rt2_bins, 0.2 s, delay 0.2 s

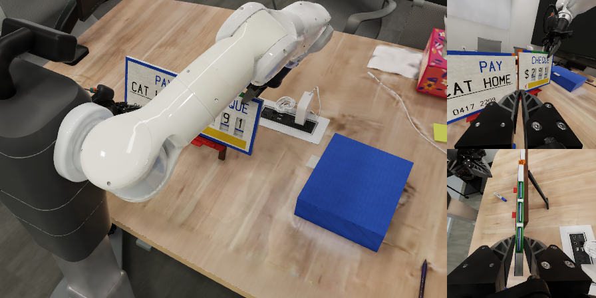R 469 -195 213, -25 46 -85, 96 0 -29, 12. L 337 41 175, 77 -56 -30, -54 -83 16, 0. Camera -346 -552 1009, 59 31 -74, 47 -88 0

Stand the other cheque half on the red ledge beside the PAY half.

0 128 132 126 128 128 128 255 128 128 128 128 128 128 255
